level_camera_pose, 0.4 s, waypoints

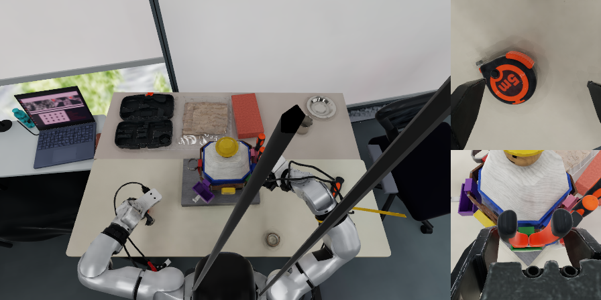R 106 701 325, -53 69 50, 68 -1 73, 55. L -288 915 262, 0 97 26, 69 19 -70, 81. Camera 981, 0 87 49, 100 0 0
R527675331447569550568499573055 L428729315500597526569519430081

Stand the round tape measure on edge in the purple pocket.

R527675331447569550568499573013 L419730318500600502585502447082
